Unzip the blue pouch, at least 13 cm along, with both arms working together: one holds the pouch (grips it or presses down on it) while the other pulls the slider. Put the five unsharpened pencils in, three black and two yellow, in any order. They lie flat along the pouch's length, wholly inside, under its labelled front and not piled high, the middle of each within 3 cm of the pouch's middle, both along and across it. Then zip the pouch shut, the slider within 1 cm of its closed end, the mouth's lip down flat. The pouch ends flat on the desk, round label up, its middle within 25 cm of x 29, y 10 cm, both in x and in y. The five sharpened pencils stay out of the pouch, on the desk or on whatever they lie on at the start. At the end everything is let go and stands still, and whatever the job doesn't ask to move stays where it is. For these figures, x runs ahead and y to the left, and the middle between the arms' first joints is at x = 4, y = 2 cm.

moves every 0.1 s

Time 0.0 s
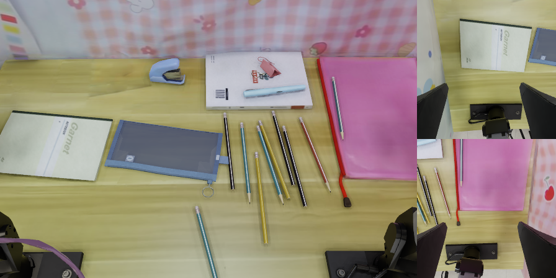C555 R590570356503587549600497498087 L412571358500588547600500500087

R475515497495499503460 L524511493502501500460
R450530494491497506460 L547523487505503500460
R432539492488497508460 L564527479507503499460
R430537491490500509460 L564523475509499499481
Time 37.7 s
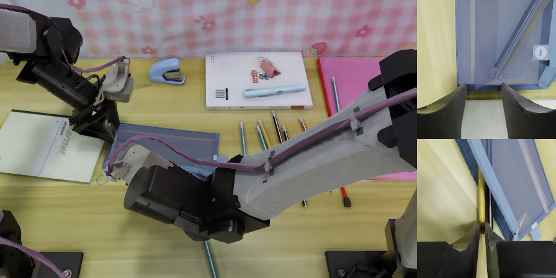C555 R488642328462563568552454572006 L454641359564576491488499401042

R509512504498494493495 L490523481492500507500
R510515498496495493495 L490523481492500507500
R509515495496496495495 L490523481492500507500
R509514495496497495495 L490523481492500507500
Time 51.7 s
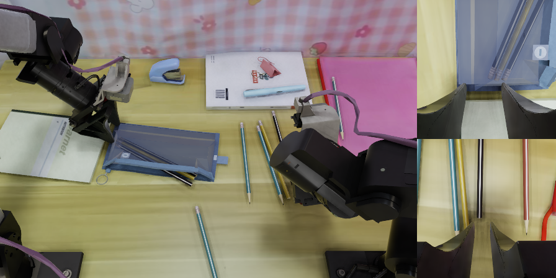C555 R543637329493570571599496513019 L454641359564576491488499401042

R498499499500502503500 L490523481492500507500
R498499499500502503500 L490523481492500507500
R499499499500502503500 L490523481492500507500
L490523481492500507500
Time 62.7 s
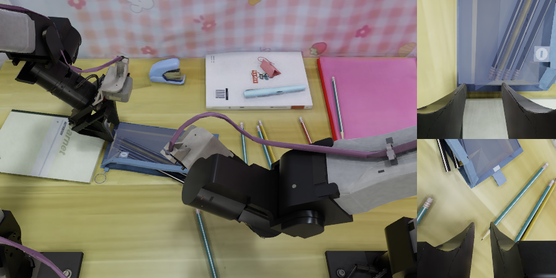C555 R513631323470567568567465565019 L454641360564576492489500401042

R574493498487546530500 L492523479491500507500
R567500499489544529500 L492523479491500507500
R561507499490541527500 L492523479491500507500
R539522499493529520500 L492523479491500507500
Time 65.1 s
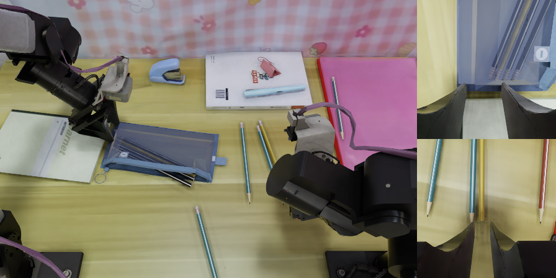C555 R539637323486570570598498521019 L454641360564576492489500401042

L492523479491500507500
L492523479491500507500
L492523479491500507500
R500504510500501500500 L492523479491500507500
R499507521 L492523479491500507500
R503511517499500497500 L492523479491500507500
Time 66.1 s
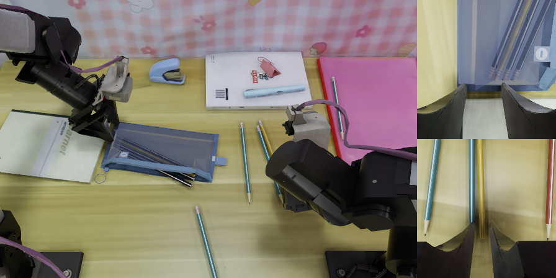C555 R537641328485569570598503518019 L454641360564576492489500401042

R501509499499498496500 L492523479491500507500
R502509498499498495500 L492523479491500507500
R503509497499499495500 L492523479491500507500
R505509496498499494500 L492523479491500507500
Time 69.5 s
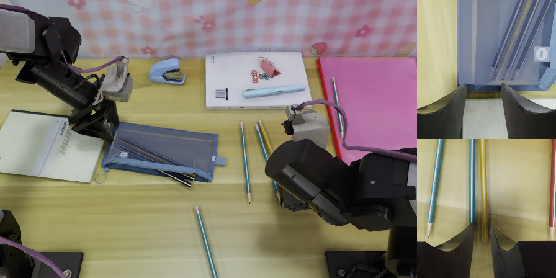C555 R537641328484568571598504518019 L454641360564576492489500401042

R505495497499498496500 L492523479491500507500
R506496497499498496500 L492523479491500507500
R504497499499498497500 L492523479491500507500
R502500500 L492523479491500507500
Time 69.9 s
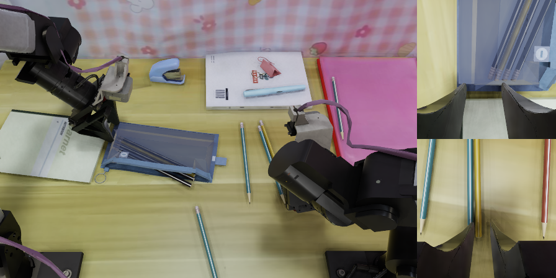C555 R539641327486570570598501519019 L454641360564576492489500401042

R500503500 L492523479491500507500
R502507499499498497500 L492523479491500507500
R503511498498499497500 L492523479491500507500
R505513496497499496500 L492523479491500507500
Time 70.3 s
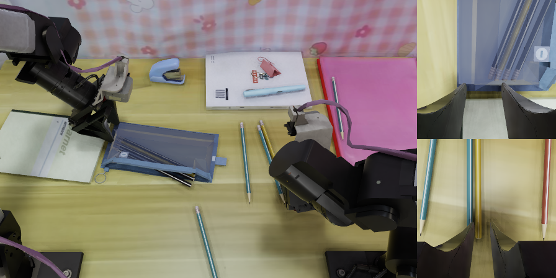C555 R539641328485569571598501519019 L454641360564576492489500401042

R507514494496498495500 L492523479491500507500
R507514493496498495500 L492523479491500507500
R506513493496498495500 L492523479491500507500
R500500500500500500500 L492523479491500507500
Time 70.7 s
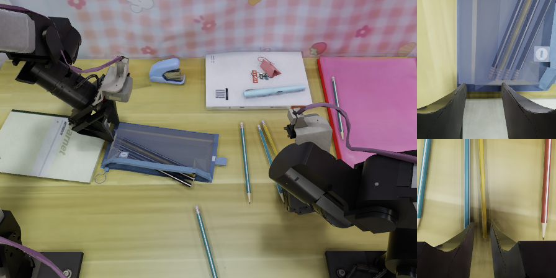C555 R540642327486570570598500519019 L454641360564576492489500401042

R500500500 L492523479491500507500
L492523479491500507500
L492523479491500507500
R500503499500500499481 L492523479491500507500
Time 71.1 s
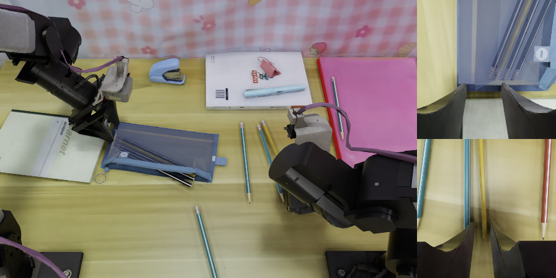C555 R540642327486570570598500519013 L454641360564576492489500401042

R500504499500500499481 L492523479491500507500
R500503499499500500493 L492523479491500507500
R500502499499500500495 L492523479491500507500
R500498499501500500495 L492523479491500507500
R500495499503499500495 L492523479491500507500
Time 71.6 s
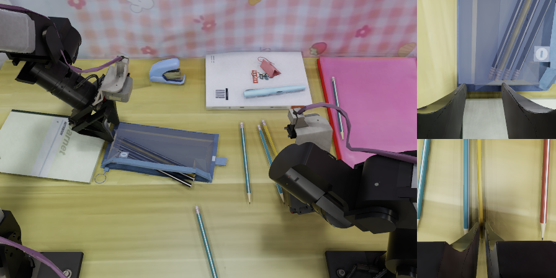C555 R540642327486570570598500519006 L454641360564576492489500401042

R499482499504500500495 L492523479491500507500
R497468499505500501495 L492523479491500507500
R473464492506494500495 L491523479491500507500
R446462485507489501495 L492523479491500507500
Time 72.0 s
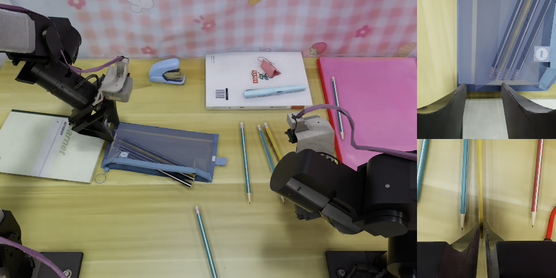C555 R539638323486571569596493527006 L454641360564576492489500401042

R431469478507485500495 L492523479491500507500
R431479473507485498495 L492523479491500507500
R430482471508485498495 L492523479491500507500
R428481470508484498495 L492523479491500507500
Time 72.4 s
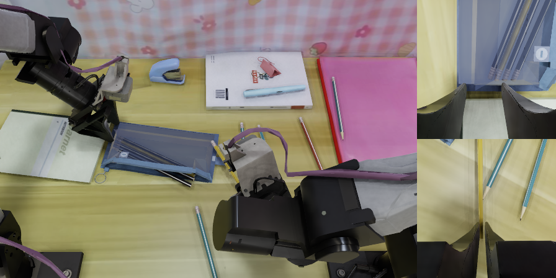C555 R519636312478570567587482547006 L454641360564576492489500401042

R428482470509483498495 L492523479491500507500
R428483469509482498495 L492523479491500507500
R436491474508483497495 L491523479491500507500
R443499479507485497495 L492523479491500507500
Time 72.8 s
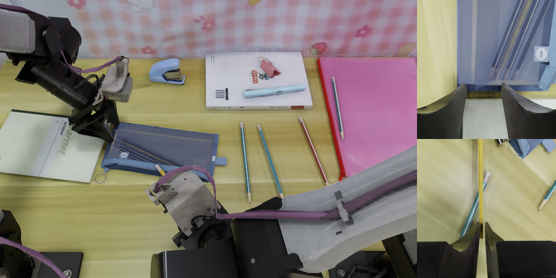C555 R500636302470569566575475561006 L454641360564576492489500401042

R463508492505490498495 L492523479491500507500
R477514500503494499495 L492523479491500507500
R486507503502496500495 L492523479491500507500
R493503502502497499495 L492523479491500507500
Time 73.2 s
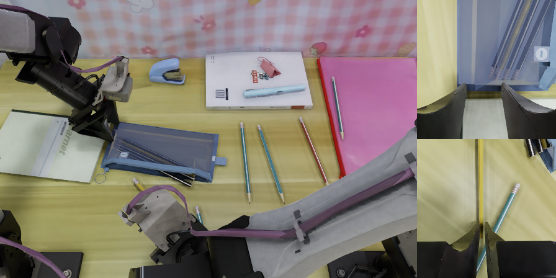C555 R493640300466569564570473566006 L454641360564576492489500401042

R496500503 L492523479491500507500
R497500503 L492523479491500507500
R496500503 L492523479491500507500
R496500503 L492523479491500507500
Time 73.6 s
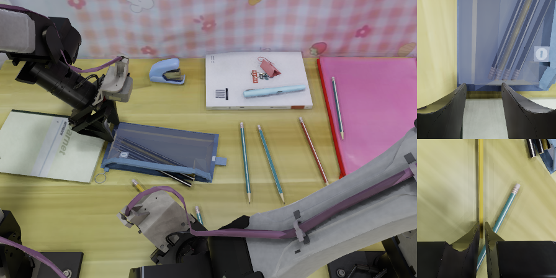C555 R493640300466569564569472567006 L454641360564576492489500401042

R496500503 L492523479491500507500
R496500503 L492523479491500507500
R496500502 L492523479491500507500
R497499502 L492523479491500507500
R497498502 L491523479491500507500
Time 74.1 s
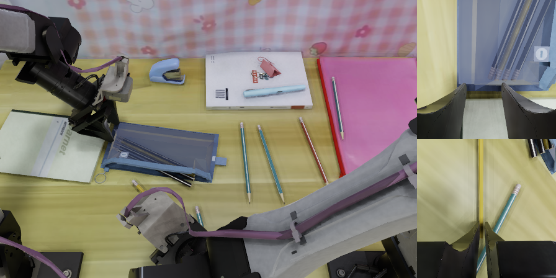C555 R493641300466569564569471567006 L454641360564576492489500401042

R496497502 L492523479491500507500
R496497502 L492523479491500507500
R496497502 L492523479491500507500
R496497502 L492523479491500507500
R496497501 L492523479491500507500
R497497501 L492523479491500507500
R497497501 L492523479491500507500
R497496501 L492523479491500507500
R497496501 L492523479491500507500
R497496501 L492523479491500507500
R496496501 L492523479491500507500
R497496501 L491523479491500507500
R497496501 L492523479491500507500
R497497501 L492523479491500507500
R494494503501501503495 L492523479491500507500
R492491506502501504495 L491523479491500507500
R492492512503499502495 L491523479491500507500
R492494516503496499495 L492523479491500507500
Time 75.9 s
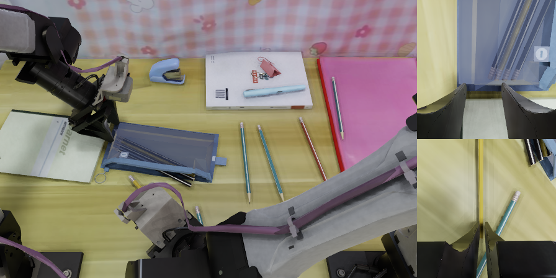C555 R491641303465567565570473566006 L454641360564576492489500401042

R493495522504493497495 L492523479491500507500
R495498524505491495495 L492523479491500507500
R499502525505488492495 L492523479491500507500
R501504525505487490495 L492523479491500507500
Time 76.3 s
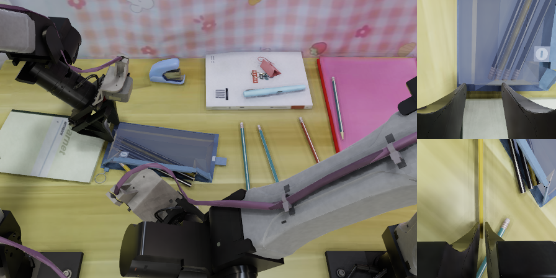C555 R488640312461564566566469569006 L454641360564576492489500401042

R501506525505486490495 L491523479491500507500
R501507523505485490495 L492523479491500507500
R504509522504485490495 L492523479491500507500
R504509522504485490495 L491523479491500507500
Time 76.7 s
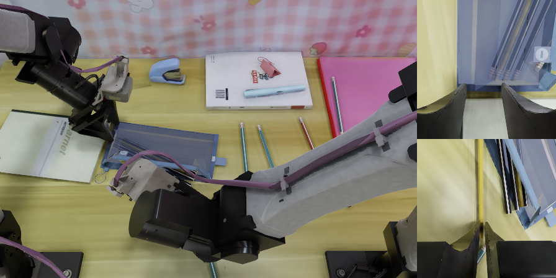C555 R488641320458564564554461575006 L453641360564576493489500401042

R502505522504487492494 L492523479491500507500
R502505523503488494495 L492523478491501507500
R503505521503491495495 L494523477491501507500
R505506517502493495494 L494523477491501507500
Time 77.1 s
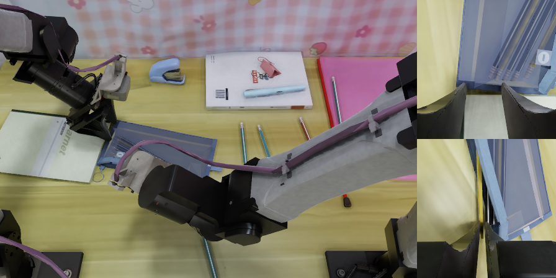C555 R488641327454562564545454577006 L452641361564576494490500400042

R505510507499494495494 L495523477491501507500
R506514501496495496494 L495523476490501507500
R504514497495496497495 L495523476490501507500
R504513494496497497495 L495523477491501507500
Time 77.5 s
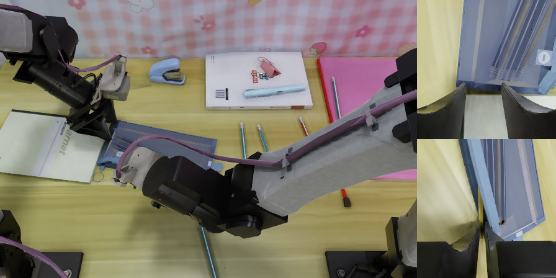C555 R488641330454562563542453577006 L452641361564576494490500400042

R504513494496497497495 L495523477491501507500
R505513494496497497495 L495523476490501507500
R505513493496497497495 L495523476490501507500
R505512494496497497495 L495523477491502507500
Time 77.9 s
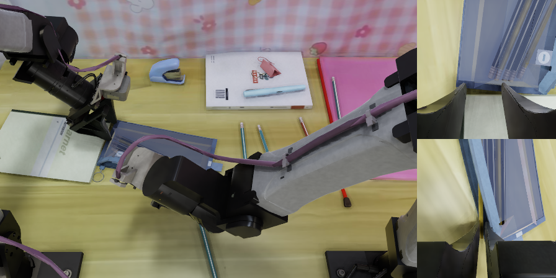C555 R488641330454562563542452578006 L452641361564576494490500400042

R505512494496498497495 L495523477491502507500
R505512494496498497495 L495523477491502507500
R505512494496498497495 L495523478491501507500
R504513493496498497495 L495523478491501507500
R504513493496498497495 L495523477491502507500
R505512494496498497495 L495523477491502507500
R505512494496498497495 L495523477491502507500
R505512494496498497495 L495523478491501507500
R501503497498499500495 L495523478491501507500
R496495501500501502495 L495523477491502507500
R495495501 L495523477491502507500
R493496501 L495523477491502507500
R493497502 L495523478491501507500
R492498502 L495523478491501507500
R496505500499500499495 L495523477491502507500
R500513498497500497495 L495523477491502507500
R501512498497499497495 L495523477491502507500
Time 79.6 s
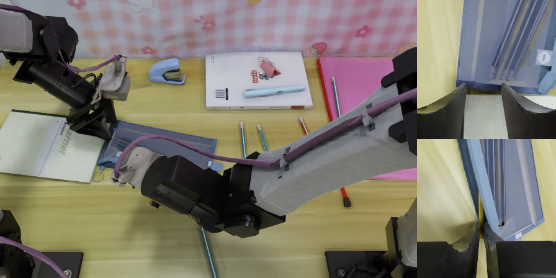C555 R488641330454562564542452577006 L452641361564576494490500400042

R501512497497499498495 L495523477491501507500
R501512497497499498495 L495523478491501507500
R502512497497499498495 L495523477491502507500
R502512496497499497495 L495523477491502507500
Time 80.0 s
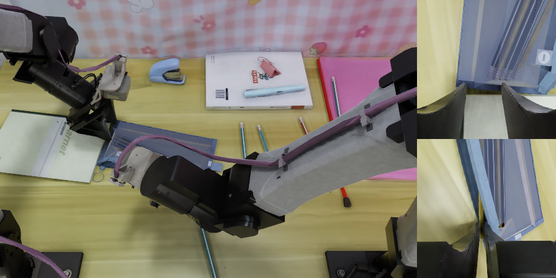C555 R488641330454562564542451577006 L452641361564576494490500400042

R502512496496499497495 L495523477491502507500
R502512496496499497495 L495523477491502507500
R502512496496499498495 L495523477491502507500
R499504499498500500514 L495523478491501507500
R497497500500500501512 L495523478491501507500
R495496496500500501509 L495523477491502507500
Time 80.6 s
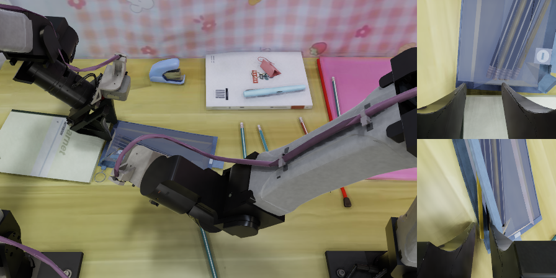C555 R488641331455560566543450575017 L452641360564576494490500400042

R491496489498499502500 L494523477491502507500
R494482481499498501500 L494523478491502507500
R498468475500498500500 L494523478492502507500
R481461480512493493500 L494523478492502507500
